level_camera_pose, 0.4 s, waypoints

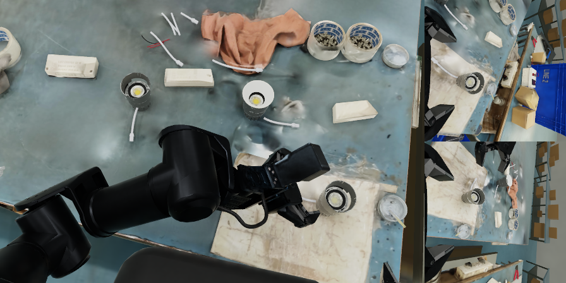R 361 658 51, -5 57 82, 100 0 6, 107. L 204 703 191, 74 64 20, 27 -1 -96, 107. Camera 847, 2 93 37, 100 -2 0
R590665263495557582600500506107 L551676298574564520527499404107

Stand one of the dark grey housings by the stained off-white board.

L566676295576565510513500401107
